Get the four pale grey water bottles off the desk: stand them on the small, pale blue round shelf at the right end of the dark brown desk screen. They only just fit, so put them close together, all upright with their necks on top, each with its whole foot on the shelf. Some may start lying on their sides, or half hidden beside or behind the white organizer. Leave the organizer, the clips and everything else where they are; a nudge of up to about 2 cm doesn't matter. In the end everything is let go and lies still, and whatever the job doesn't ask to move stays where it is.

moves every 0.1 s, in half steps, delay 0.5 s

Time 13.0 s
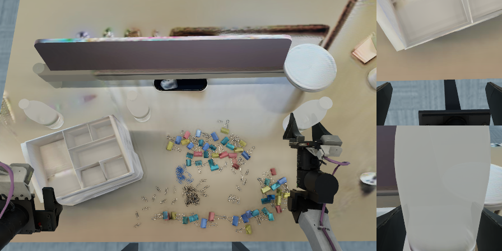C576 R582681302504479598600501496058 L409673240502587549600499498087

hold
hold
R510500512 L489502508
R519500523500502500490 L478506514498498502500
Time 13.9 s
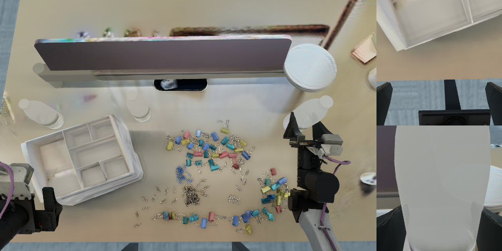C576 R582679303504478598600501496058 L408673240502588548600499498087

R564558582490508500490 L416496520504502509500
R547550556490506502490 L442496515503504507500
R547548556492506501490 L443498513503504506500
R551548566492506501490 L437498512503504506500
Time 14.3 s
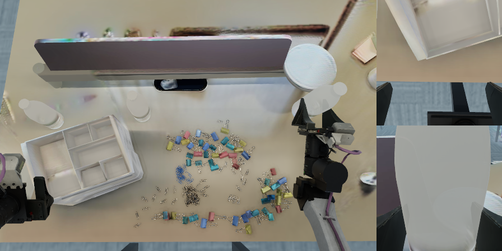C576 R587672311507473596600500493058 L399677244498590544600501501087

R562552580492508501490 L419502511501502508500
R553562557488506502490 L443502511501504506500
R553566555488506502490 L447512512498506502500
R553560563490506502490 L440520515498506500500
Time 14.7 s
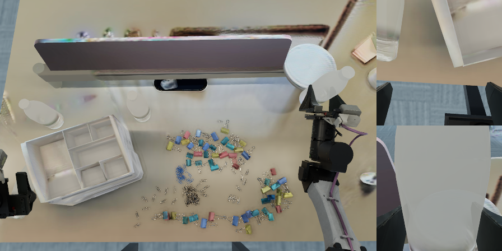C576 R595675321511475596599500489058 L388678246494590543600505504087

R554554569492506501490 L432526515
R547560568490506502490 L434542518495506497500
R539566568490506502490 L442548525495508497500
R531568567492504501490 L447550530497510496500
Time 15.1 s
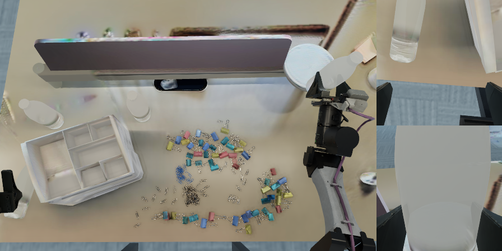C576 R601674331514475596599500486058 L377680247491591541600508504087

R524570565492504501490 L455558531497510494500
R520572561490502502490 L461562532497512493500
R517570556490502502490 L465562531495512493500
R513568550492502501490 L471568530494512491500
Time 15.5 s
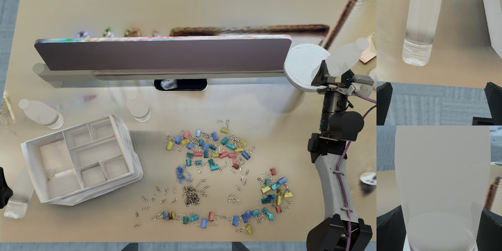C576 R606674339515475596599500484058 L368685248492592538600507504087

R513566546492502501490 L473572529494514491500
R512566543492502500490 L475570527494514491500
R508566531492502500490 L481544520499512494500
R507570525492502500490 L483538517501512496500
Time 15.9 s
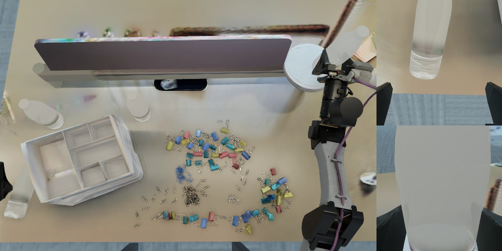C576 R609675350517475595599501483058 L360698253498595532600503499087

R504572524490502500490 L485532515501512496500
R502572524490502500490 L488540514499510494500
R502576522490500500490 L488542512499510492500
R502576522490500500490 L490534510501508494500
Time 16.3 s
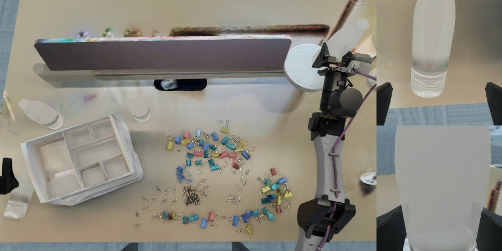C576 R610676355517475595598501482058 L357711256505597525600497493087

R504576520490500500490 L490524512503508495500
R503572518490500500490 L490512510504504497500
R503572518490500500490 L492514510502504498500
R503570518490500500490 L492516510501504496500
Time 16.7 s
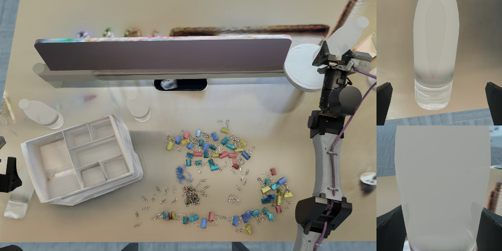C576 R610676357518475595598501482058 L356716257508597522599495488087

R501572518490500500490 L491518508501504496500
R503574518490500500490 L493518507501506496500
R501574518490500500490 L495516505501504496500
R501574518490500500490 L495510505
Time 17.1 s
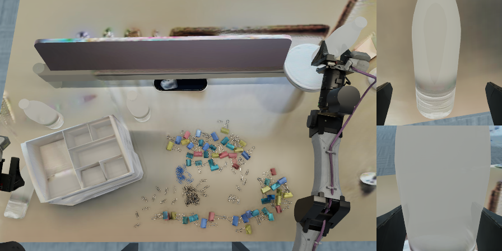C576 R610678358518475595598501482058 L355721258511597520598492484087

R503572516488500500490 L495506505
R503570516488500500490 L495504505
R503568516490500500490 L495504505
R503560514492500500490 L495504505
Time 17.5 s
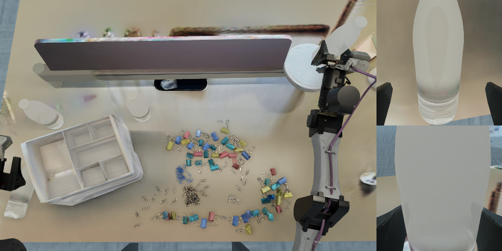C576 R610678358518474595598501482058 L355723258512598519598492483087

R501544508494500499490 L497502505
R498518502
hold
hold
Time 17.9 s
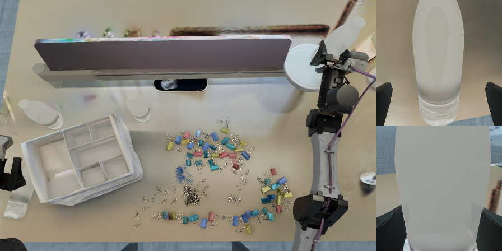C576 R610679358518475595598501482058 L355724258512598518598491482087

hold
hold
R500504500
hold
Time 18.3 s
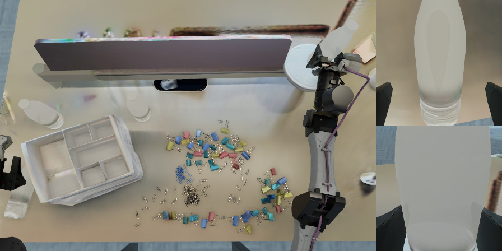C576 R611687360518478596598500482058 L354725259513597519598490482087

hold
R500504500496500501516 L499508494
R500502500498500500516 L498514490
R500502500498500502513 L500528480
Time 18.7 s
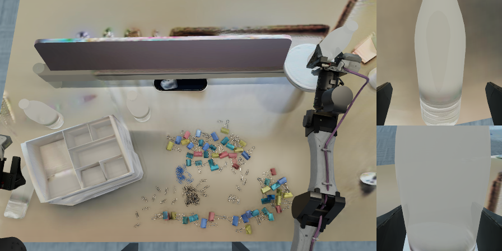C576 R611687360518478596598500482058 L354724259513597520598490481087

L505536471
R499502496 L507526472
R499500494 L508504478
R496498480 L506494487505500507500
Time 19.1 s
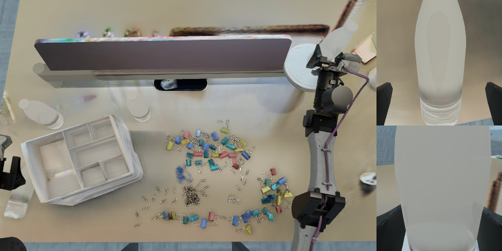C576 R611687360518478596598500482060 L354724259513597520598490481087

R494494467 L506494489505500507500
R489490449 L506500491503500506500
R484488438 L506506491
R480490426 L505506493
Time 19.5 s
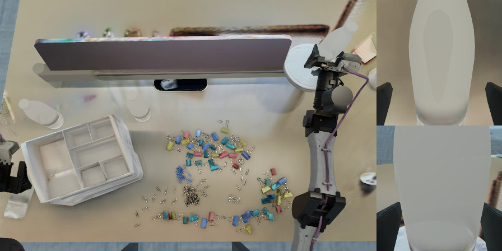C576 R611687360518478596598500482073 L354735256516597516598487482087

R477498423 L505506495
R483504440 L505498495
R487510450 L506496497
R490514455 L506496497
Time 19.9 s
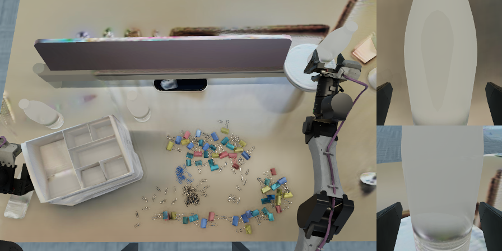C576 R610687355518478596598500482073 L355739254515597517598488482087

R490518457 L506496497
R491512463 L507496497
R495508471 L507494497
R496510478 L507492497
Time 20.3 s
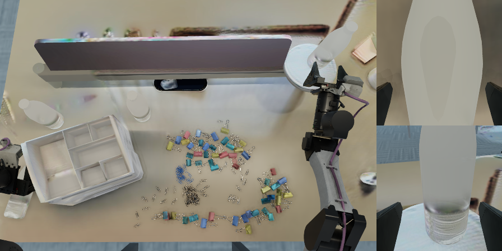C576 R606682341517476596598500482073 L355743254515597518598488482087

R499512482 L507492497
R499514484 L507492497
R499514484 L507492497
R497512482 L507492497
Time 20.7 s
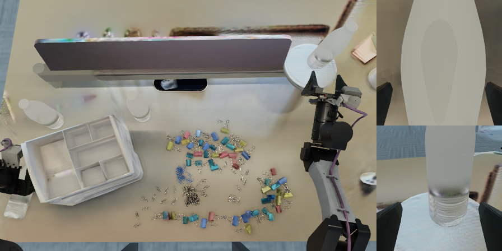C576 R603682334517477596598500483073 L355744254515597518598489482087

R497510482 L508492499
R498512488 L508490499
R501512496 L507490497
R504516499 L507490497
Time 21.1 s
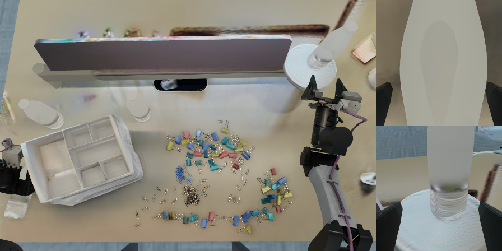C576 R603682331517477596598500483073 L355745254515597518598489482087

R504516499 L508488499
R504516499 L506488497
R504516499 L502488498
R502514500 L498488500
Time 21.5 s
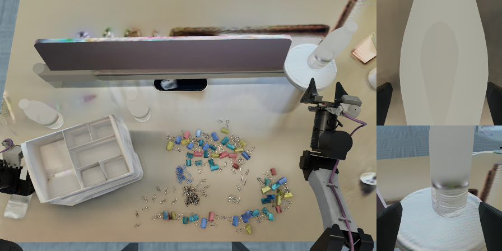C576 R602681328517477596598500483073 L355746254515597518598489482087

R502510500 L498490500
R500508502 L498494500
R500506502
R500506502
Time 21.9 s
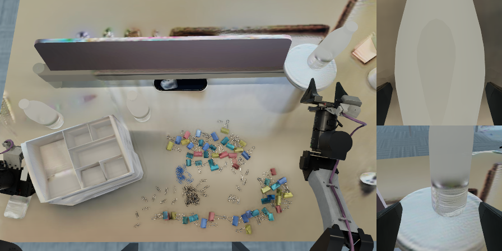C576 R602681328517477596598500482073 L355746253515597518598489482087

R500506502
R500506502
R500506502
R500506502
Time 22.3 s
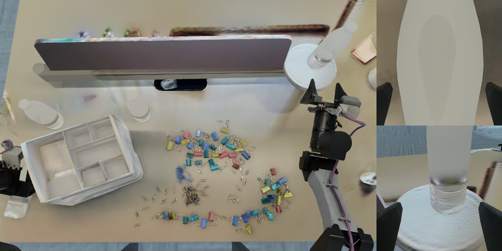C576 R602682328518478596598500482073 L355744253513597519598490482087

R500506502
R500506502
R500506502
R500506502
R494504499498496500514 L500500502500500500460
R487504496496490503514 L500500502500500500460
R468502490496480509509 L500500502500500500467
R452496483494468513500 L500500500500500500481
R438484473495460519500 L500500500500500500481
R429464467500454520500 L502500500500500500482
R426458463500452522500 L500488500
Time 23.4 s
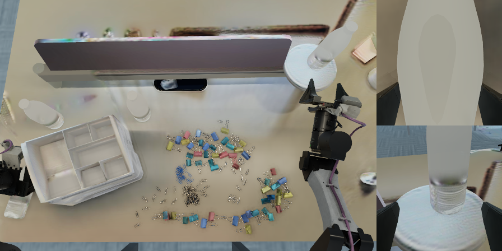C576 R602682328518478596598500482082 L355744253513597519598490483063

R426466463498452523500 L500476500
R434476463494456521500 L500446502
R442482464493460518500 L497418505
R458480469494470513500 L489416516509500504490
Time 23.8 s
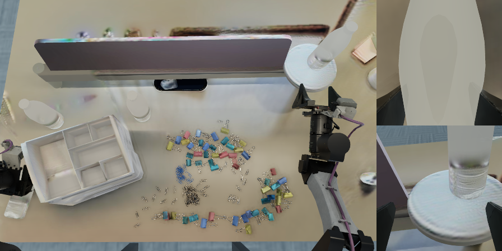C576 R597687327509483598599505491086 L355744253513597519598491483056

R464478470496474513500 L483406519512500508490
R470478471498476513500 L490396512509500506490
R473480473498478511500 L490396512509500506490
R474480472498480509500 L487392517514500510490
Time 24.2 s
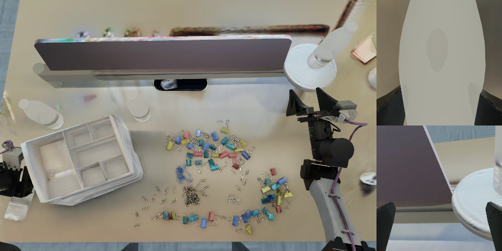C576 R585683322488484598597517515086 L357742251515598515598487483056

R474474472498480509500 L488390514514500508490
R479474473500482508500 L490406512513500506490
R476474472498480509500 L486414521523500506490
R474480470496480509500 L488422525529498503490
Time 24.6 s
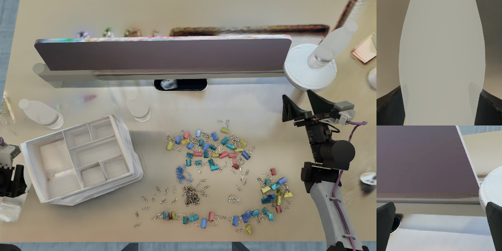C576 R580683319477486596594524526086 L357731252516598514598486483056

R472478469496478511500 L491414530541500502490
R471478467496476511500 L489402537552502505490
R469478465496476511500 L490386534558502505490
R469478465496476511500 L495374529560504507490
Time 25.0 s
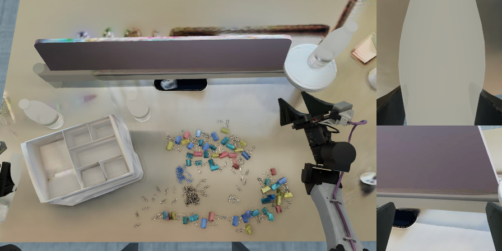C576 R576681316470486594590528533086 L355716253513597519598491482056

R478478471498482509500 L504400520545506504490
R478476471497482507500 L512404520543510504490
R478476470499482506500 L515406526543512504490
R480476471499484506500 L513410524542510506490
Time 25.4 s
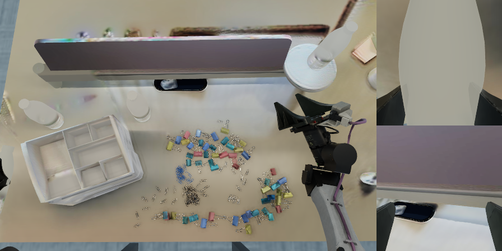C576 R571681314461486591585534541086 L354708259511593534598495482056

R478478471499484506500 L520398523542512506490
R478476471499484506500 L529390525544512506490
R478476471499482506500 L530388529544514506490
R478474471499482506500 L543388533544514506490
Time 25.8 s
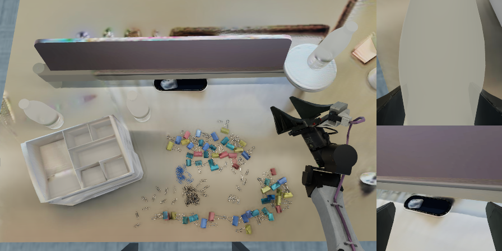C576 R568680311455487588580538546086 L353696262508585552598502481056

R476474470499482506500 L553388535542516504490
R476474470499482506500 L562386539542516504490
R483474475501486504500 L558406528531516500490
R483476475499488504500 L560410529531516500490
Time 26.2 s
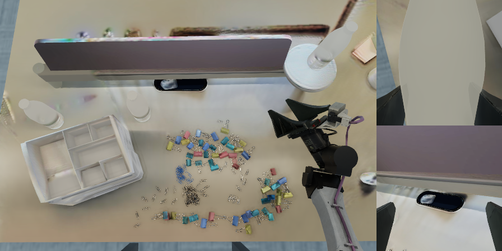C576 R565680309449487585575542551086 L355686267507574566597510478056

R481478473499486504500 L561408531531514500490
R478476471499484504500 L570394538535516502490
R481478473501486504500 L564400525531514502490
R479478473501486504500 L568394524531514502490
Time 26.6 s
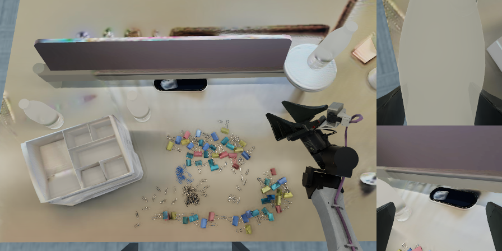C576 R562679306444486582570545555086 L359675273508564577595517476056

R478478471499486504500 L572390525533514502490
R474478470497484505500 L581388532533514500490
R477476474498486502500 L569398522529514501490
R476478472498484502500 L571402519528512499490
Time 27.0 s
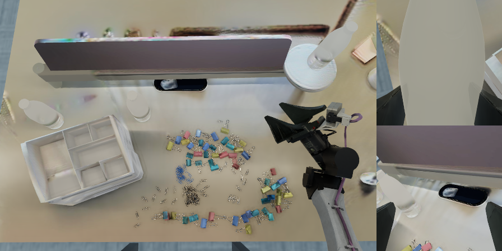C576 R561678305441486580567548557086 L366671279512559580595517473056

R476478472499484504500 L571408523528512497490
R474478470499484504500 L580412526525512493490
R479478473499486504500 L568418516524510496490
R476478472499486504500 L566420518524510496490
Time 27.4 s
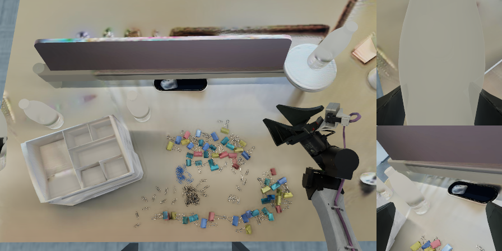C576 R559677303438486577563550560086 L375666285518553583593517469056

R478478471499484504500 L570428517519510492490
R474478468497484505500 L579426520521510490490
R478480471496486503500 L564432518519510492490
R478478471498486502500 L564448517515508491490
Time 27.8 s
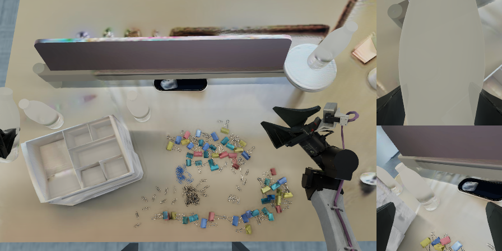C576 R556676301434486574558552563086 L386660290524548585592516465056

R478478471498484502500 L566450518514508489490
R476478470497482505500 L574454525512508488490
R478478471498486502500 L563460519510508488490
R478480471498486502500 L564462518510508488490
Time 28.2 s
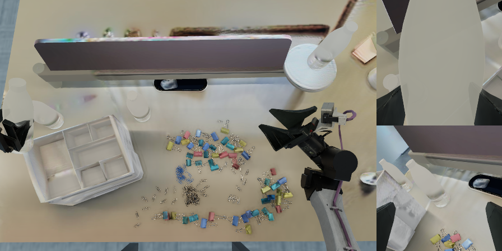C576 R554676299430485570553554565087 L398654294530542586591515461056

R476478472498484502500 L566464518510508486490
R476478470497484505500 L575462523511510484490
R481478473498486502500 L562466517510508486490
R481478473496486503500 L564468515507508484490
